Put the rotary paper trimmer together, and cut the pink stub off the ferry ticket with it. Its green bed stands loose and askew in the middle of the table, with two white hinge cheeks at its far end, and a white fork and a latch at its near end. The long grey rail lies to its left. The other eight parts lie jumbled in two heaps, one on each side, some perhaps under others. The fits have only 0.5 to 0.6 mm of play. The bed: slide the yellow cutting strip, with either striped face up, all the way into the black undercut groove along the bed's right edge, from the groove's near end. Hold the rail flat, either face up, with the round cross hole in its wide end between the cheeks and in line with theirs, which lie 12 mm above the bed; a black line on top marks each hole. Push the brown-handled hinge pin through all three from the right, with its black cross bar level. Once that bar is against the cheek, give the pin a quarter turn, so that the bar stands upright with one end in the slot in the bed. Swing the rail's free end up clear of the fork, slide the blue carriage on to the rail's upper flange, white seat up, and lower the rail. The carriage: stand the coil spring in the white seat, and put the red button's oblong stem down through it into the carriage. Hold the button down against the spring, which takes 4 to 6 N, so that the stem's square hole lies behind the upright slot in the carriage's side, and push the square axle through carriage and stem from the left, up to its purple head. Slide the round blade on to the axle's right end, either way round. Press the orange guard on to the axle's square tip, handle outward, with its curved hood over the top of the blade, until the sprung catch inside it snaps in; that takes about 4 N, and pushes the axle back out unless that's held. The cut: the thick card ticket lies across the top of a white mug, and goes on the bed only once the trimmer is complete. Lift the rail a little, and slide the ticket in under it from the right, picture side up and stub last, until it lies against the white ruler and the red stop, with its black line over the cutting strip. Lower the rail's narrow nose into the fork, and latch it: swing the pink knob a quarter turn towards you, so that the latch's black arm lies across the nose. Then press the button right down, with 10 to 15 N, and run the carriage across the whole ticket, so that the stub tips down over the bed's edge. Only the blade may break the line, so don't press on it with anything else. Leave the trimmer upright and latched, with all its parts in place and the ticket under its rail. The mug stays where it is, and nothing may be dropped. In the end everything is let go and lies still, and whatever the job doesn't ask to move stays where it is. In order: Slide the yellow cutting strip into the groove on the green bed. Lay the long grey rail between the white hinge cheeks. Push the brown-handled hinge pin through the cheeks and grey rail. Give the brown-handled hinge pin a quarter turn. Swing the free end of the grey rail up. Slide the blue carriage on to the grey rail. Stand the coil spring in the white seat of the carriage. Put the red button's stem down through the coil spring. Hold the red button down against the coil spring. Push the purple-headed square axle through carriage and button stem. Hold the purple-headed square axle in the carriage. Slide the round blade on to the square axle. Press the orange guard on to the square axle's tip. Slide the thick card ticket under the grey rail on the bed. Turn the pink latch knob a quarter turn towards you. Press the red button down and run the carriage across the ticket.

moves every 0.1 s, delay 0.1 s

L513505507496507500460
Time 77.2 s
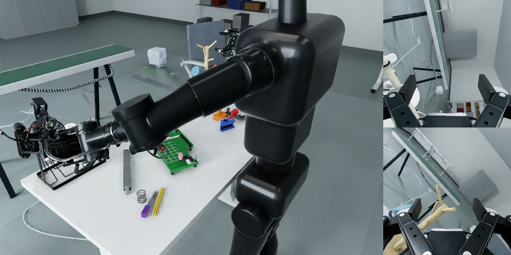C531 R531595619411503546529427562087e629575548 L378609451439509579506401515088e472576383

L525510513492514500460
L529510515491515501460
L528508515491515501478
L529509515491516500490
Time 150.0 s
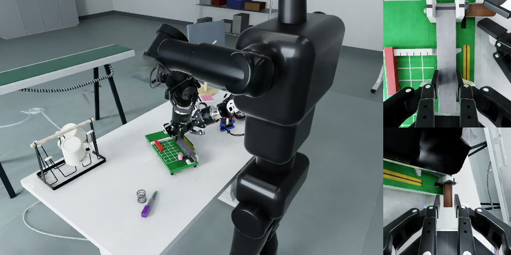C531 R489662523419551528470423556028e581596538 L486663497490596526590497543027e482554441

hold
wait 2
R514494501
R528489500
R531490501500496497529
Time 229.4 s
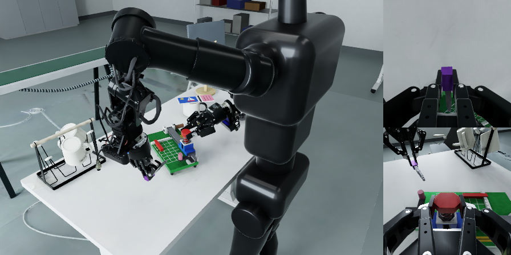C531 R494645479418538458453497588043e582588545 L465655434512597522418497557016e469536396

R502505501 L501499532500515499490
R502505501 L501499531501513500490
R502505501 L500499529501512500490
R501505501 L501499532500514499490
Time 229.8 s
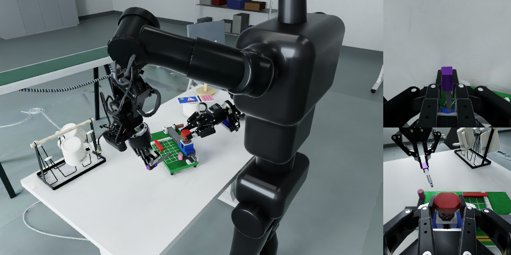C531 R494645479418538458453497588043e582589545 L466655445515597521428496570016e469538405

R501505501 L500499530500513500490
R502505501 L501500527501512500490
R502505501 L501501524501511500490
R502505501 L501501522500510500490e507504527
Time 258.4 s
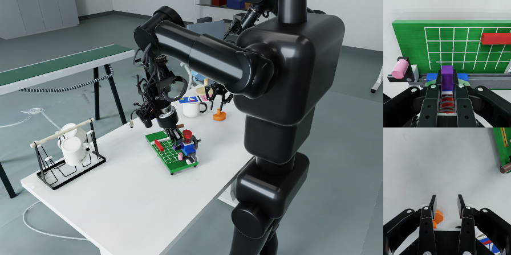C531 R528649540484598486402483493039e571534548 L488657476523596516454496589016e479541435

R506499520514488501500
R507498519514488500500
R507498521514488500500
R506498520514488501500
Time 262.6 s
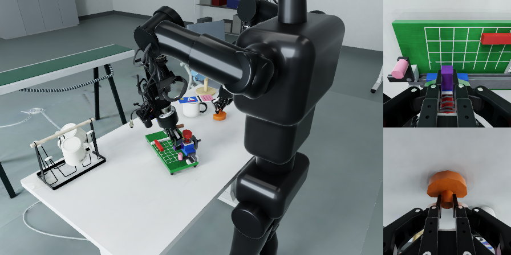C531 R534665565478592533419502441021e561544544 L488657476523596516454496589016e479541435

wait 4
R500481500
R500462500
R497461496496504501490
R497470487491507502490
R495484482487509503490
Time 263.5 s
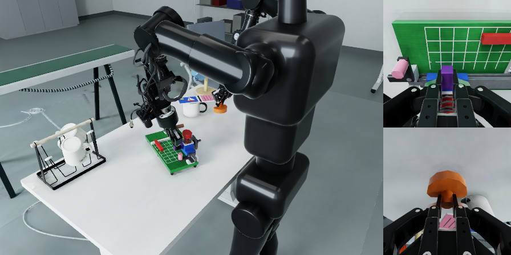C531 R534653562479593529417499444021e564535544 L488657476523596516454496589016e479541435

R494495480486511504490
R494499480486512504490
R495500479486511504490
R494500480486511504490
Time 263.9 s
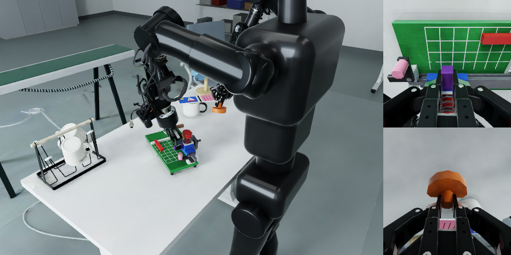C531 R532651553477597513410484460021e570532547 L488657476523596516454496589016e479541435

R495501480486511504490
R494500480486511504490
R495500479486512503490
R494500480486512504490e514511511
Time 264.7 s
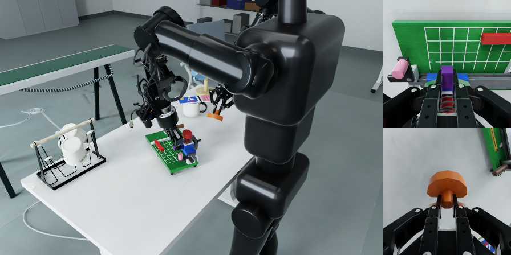C531 R528652535466592482406465501021e579539553 L488657476523596516454496589016e479541435

R496501479486511503490
R495500479486511503490
R496500478485511503490
R496501478485511503490
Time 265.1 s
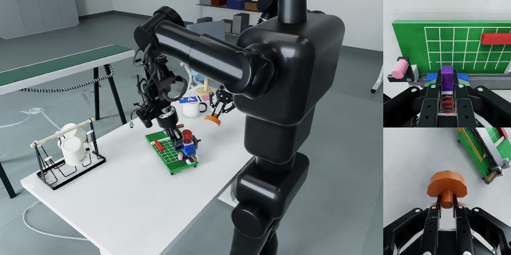C531 R525652526457585470410463524021e582545555 L488657476523596516454496589016e479541435

R496501479486512503490
R496500479486512504490
R496500478486511504490
R496501478485511503490
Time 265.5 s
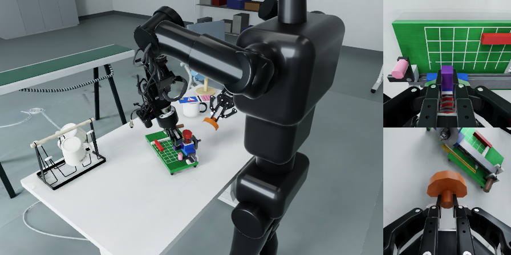C531 R523653517446575461419465546021e585552557 L488657476523596516454496589016e479541435

R496501478485511503490
R496501479486511503490
R496501479486511503490e509525499
R496500478485510503490e509527498
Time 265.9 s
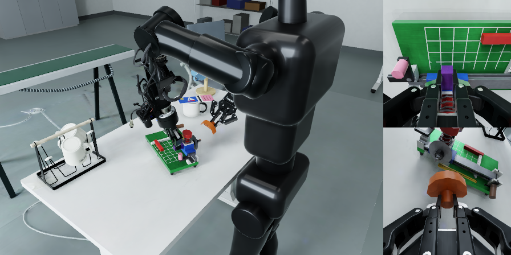C531 R521653509437564457428472564021e586559557 L488657476523596516454496589016e479541435

R496501478485511503490
R495501479486511503490
R496501478486511503490
R495502481487510503490
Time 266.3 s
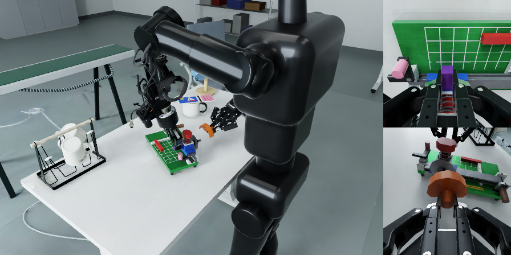C531 R519653498425549455442485580021e589572555 L488657476523596516454496589016e479541435

R495503483489508502490
R495503487492507502490
R497502493495504501490
R496503497
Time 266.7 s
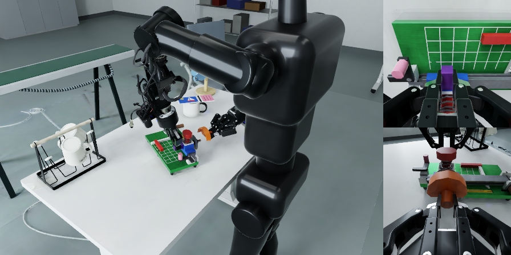C531 R517654491419540457452496588021e589581551 L488657476523596516454496589016e479541435

R494504499e503508496
R494505497e504509496
R495506498
R494505498
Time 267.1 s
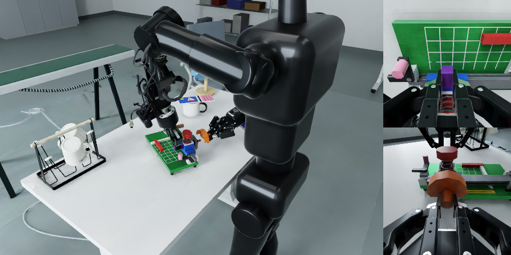C531 R515656490419540457452497588021e590584550 L488657476523596516454496589016e479541435

R495505498500501501490
R496504499
R498502500
R498500502
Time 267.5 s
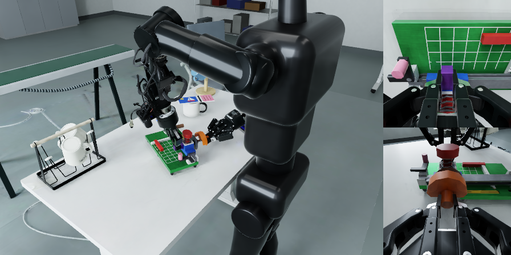C531 R514657489418539458453497588021e589586548 L488657476523596516454496589016e479541435

hold
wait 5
R498499499500500500505
R497499498
R496499497
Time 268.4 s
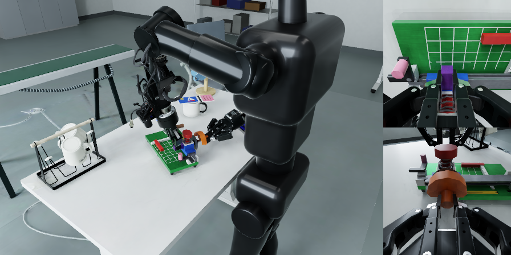C531 R513657489418539458453497588021e588586548 L488657476523596516454496589016e479541435

R496500498
R496500498
R496500498
R495499497
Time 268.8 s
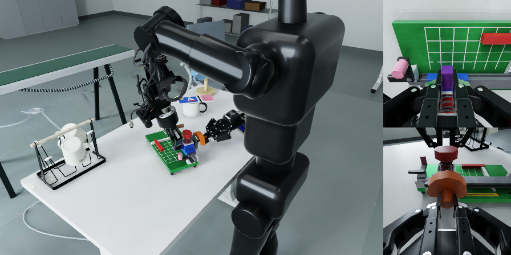C531 R512657488418539458453497588021e587587548 L488657476523596516454496589016e479541435

R495499497
R495498497
R495498497 L501500501
R495499497
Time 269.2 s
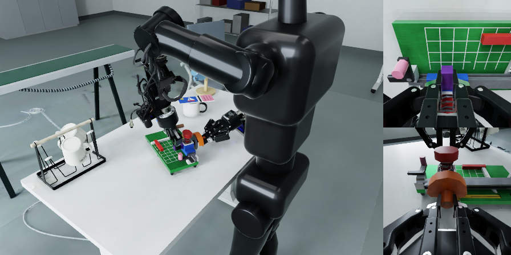C531 R510657488418540458453497588021e586587547 L487657476522596516454496588016e479541435

R494498497 L502500501
R494498497 L502500502
R494498497 L502500502
R495498497 L503500502
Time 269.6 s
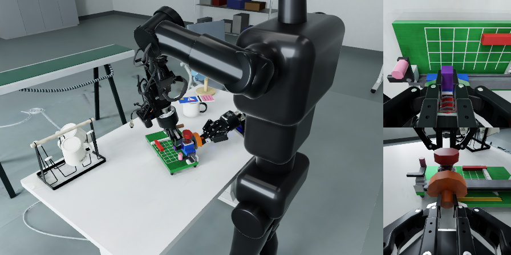C531 R509657487418540458453497588021e585587547 L487657476522596516453496588016e479541435

R494498496 L504499502
R495497497 L504499502
R500500500500500500500 L500500500500500500490
hold
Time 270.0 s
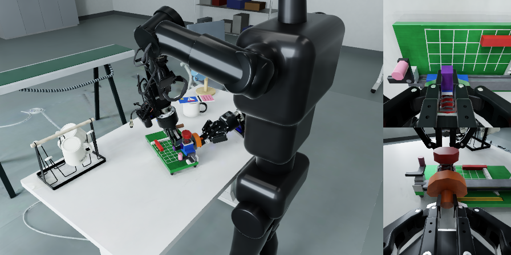C531 R508658487418540459453497588021e585588546 L487657476521596516453496588016e479541435

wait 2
L501500501
R500500500 L502499502501501499490
R500500500500500500514 L502499502
R500500500500500500512 L502500502
R500500500500500500508
hold
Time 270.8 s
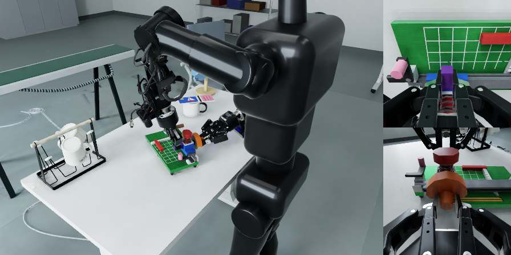C531 R508658487418540459454497589032e585587547 L488657476522596516454496589016e479541435

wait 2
R508489506
R515477512501500499500
R518474517
R511484510
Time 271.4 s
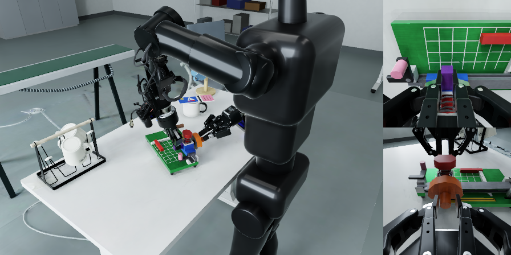C531 R512651489418540459453497588032e588582550 L488657476522596516454496589016e479541435

R506493519501502496540
R505495530502503493540e516479512
R505494537503503493540e519476512
R503495525502502497523
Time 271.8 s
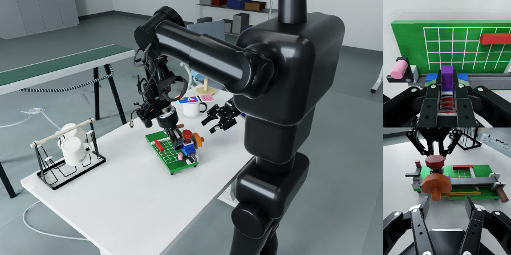C531 R515648498420547461455498589070e593574555 L488657476522596516454496589016e479541435

R502496525502502497512
R503496530502502494500
R503495538504503493500
R502496525502502496500
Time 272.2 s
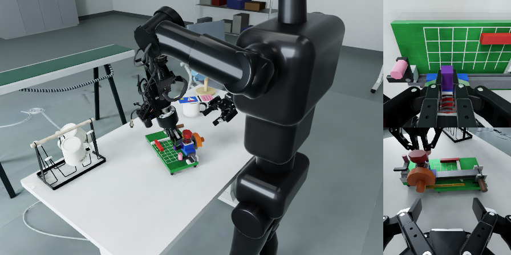C531 R516646510423553465458499591087e598567557 L488657476522596516454496589016e479541435

R502497524502502496500
R503497532503503494500
R503496539504504493500
R502497526502502496500
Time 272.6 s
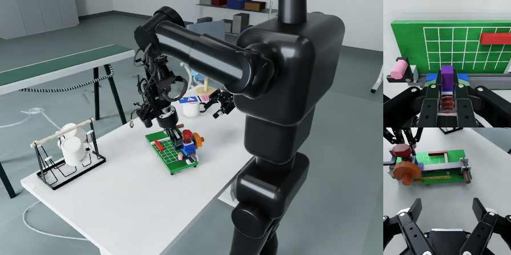C531 R518644521426560469461500592087e601560559 L488657476522596516454496589016e479541435

R502497526502502496500
R503497533502503494500
R502495540503503493500
R501496527503502496500
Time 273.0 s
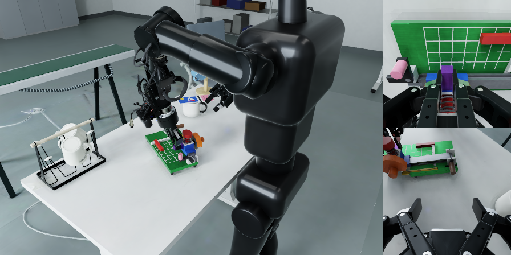C531 R520643533431567472464501593087e604554559 L488657476522596516454496589016e479541435

R501496526503503496500
R504497531502503494500
R503495539503503494500e506494500
R502497527503502496500
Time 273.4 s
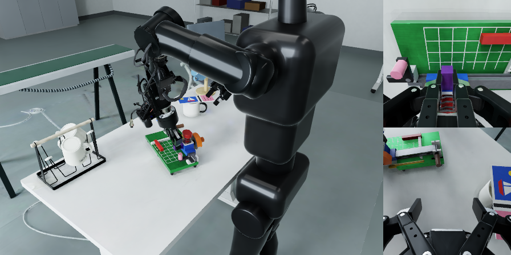C531 R521642543435572476466501594087e605551559 L488657476522596516454496589016e479541435

R501496527502503496500
R504497532502503493500
R502495539504504494500
R501496525502502496500
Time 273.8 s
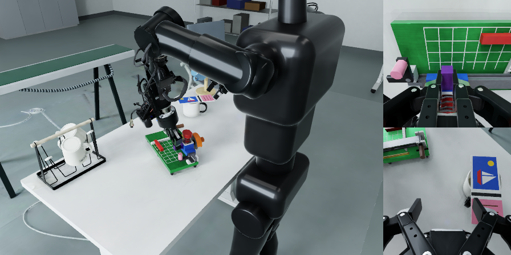C531 R522640557441578481470501596087e605549559 L488657476522596516454496589016e479541435

R502497524502502495500
R504498531502503494500
R503497533503503494500
R502499525502502495500
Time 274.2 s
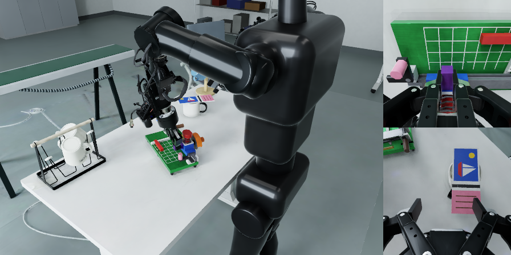C531 R523638568446583485474500596087e603548559 L488657476522596516454496589016e479541435

R500505517501501497500
R500512512501501498500
R500513508501501498500
R501511506
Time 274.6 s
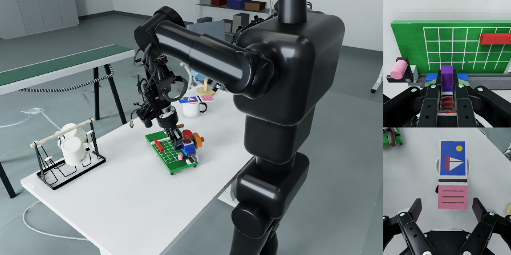C531 R523640575449585488475499597087e599549559 L487657476522596516454496589016e479541435

R501508505500501498500
R501508505
R500507505
R501507505
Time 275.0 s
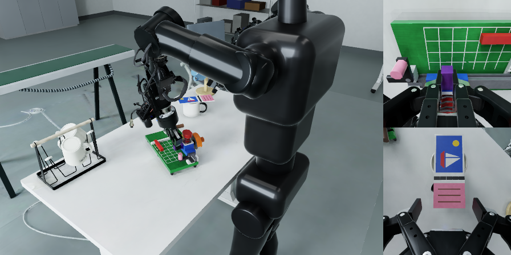C531 R523643577451586488476500597087e597551559 L487657476522596516454496589016e479541435

R500507504501500499500
R501506502
R501503501
R501502502
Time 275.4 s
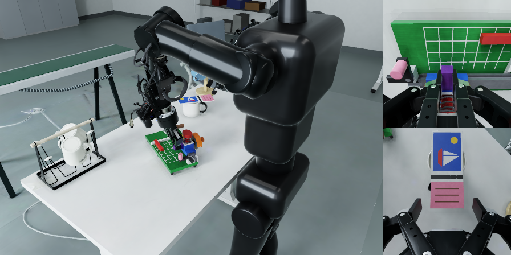C531 R523645578451587489476499597087e595553559 L487657476522596516454496589016e479541435

R501501501
hold
hold
R500509499499501499500
R499515499
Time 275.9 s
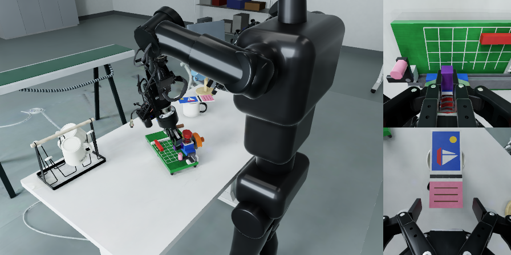C531 R523645579451587489476499597087e595553559 L487657476522596516454496589016e479541435

R498515499
R499512500
R499508500
R498507500
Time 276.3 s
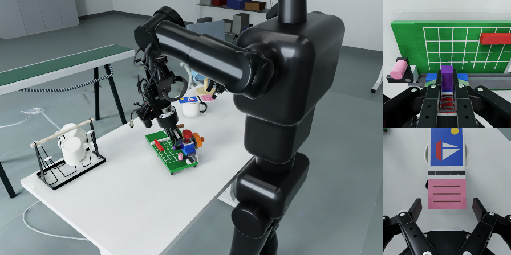C531 R523651578452587488477500597087e593556558 L487657476522596516454496589016e479541435

R498507500
R498507500
R497506500
R497506500
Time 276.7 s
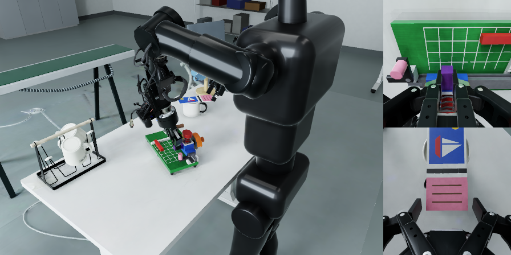C531 R523655578452587488477500597087e591559558 L487657476522596516454496589016e479541435

R498503500
hold
R499499500500500500460
R499499500500500500460
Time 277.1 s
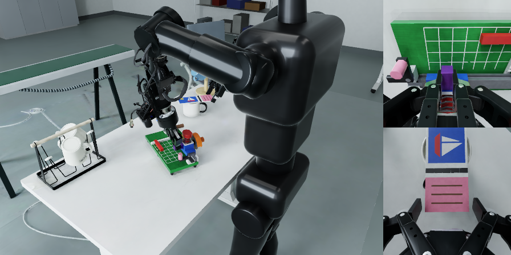C531 R522656578452587489477500597081e591560558 L487657476522596516454496589016e479541435

R499499500500500500460
R499499500500500500460
R499500500500500500460
R499500500500500500460
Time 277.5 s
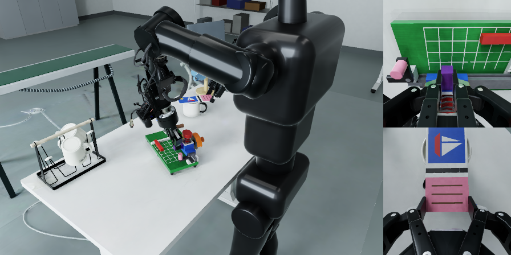C531 R522656578452587489477500597070e591559558 L487657476522596516454496589016e479541435

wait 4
R502489490500499500490 L500497500499500499490
R505479479500498500490 L499495500498500499490
R504483484 L499496501
R506496479500497500490 L498495502499500499490
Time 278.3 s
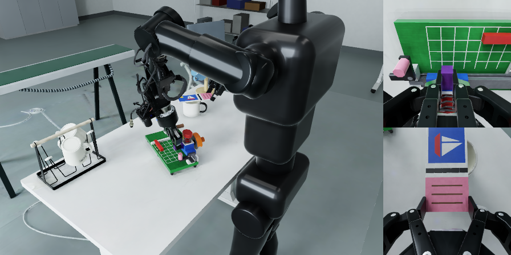C531 R522651573452587488475500597070e594555558 L488657476523596514454498589016e479541435

R508503470500496499490 L498494502
R510504463499496499490 L497495502498500500490
R506502479 L498496501
R507503478500497500490 L497496502
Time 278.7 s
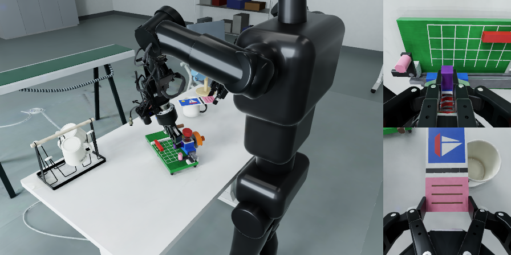C531 R524651562453587485471500596070e598552559 L488655476525596512454501589016e479541436

R508504472501497500490 L497495502499500500490
R510504463499496499490 L497495501
R507503478499497499490 L497496502
R507503478500497499490 L497496501499500500490
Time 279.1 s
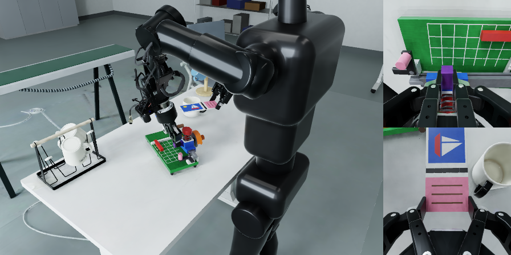C531 R526652551454587484467500594070e599552559 L488654477525596511454502589016e480541436

R508504471501497500490 L497495501
R510505462499496500490 L497494502499500500490
R508504478 L498496502
R507503478500497499490 L497498502
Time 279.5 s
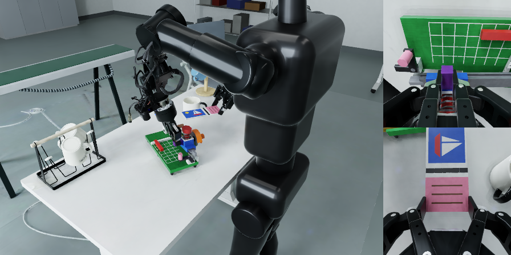C531 R528653540454587482463500593070e600552559 L488653477526596509454504589016e480540436

R508504470501496499490 L498498501
R510505460499495499490 L498498501
R507503476499497499490 L498499501
R506505477499497499490e499510500 L498499501
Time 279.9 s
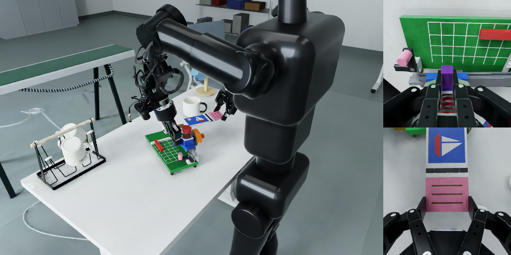C531 R531654529456588480459500591070e598554559 L487652477526596509454504589016e480540436

R505508473500497500490e496514499 L498499500
R505508467499497500490 L498499500
R503505479
R499508486
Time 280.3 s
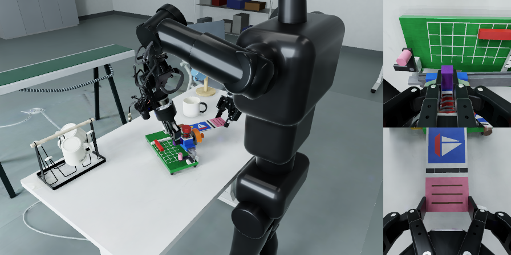C531 R532657520457588479456500590070e596558559 L487652477526596509454504589016e480540436

R496512491
R495512492500499500490
R497507495
R497506497
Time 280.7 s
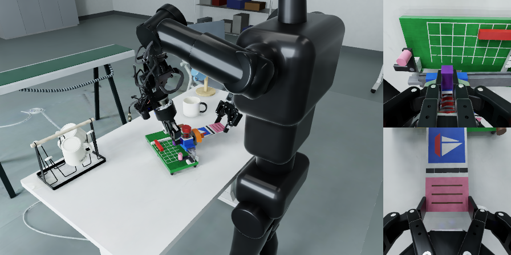C531 R531661516458588478455500589070e593562558 L487652477526596509454504589016e480540436

R496507498
R496507498
R496506498
R496506498
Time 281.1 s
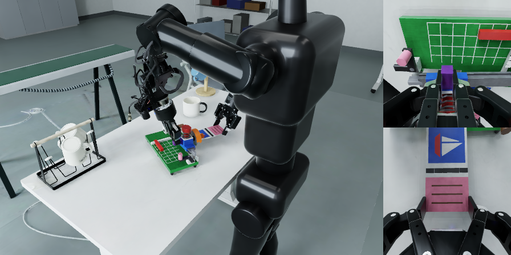C531 R530664515458588478454500589070e591564557 L487652477526596509454504589016e480540436

R496506498
R497504498
R498502499
hold
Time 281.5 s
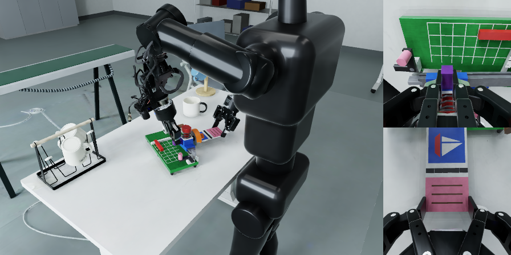C531 R528666515458588478454500589070e590566557 L487652477526596509454504589016e480540436

hold
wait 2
R498500498
R495500497
R495500497
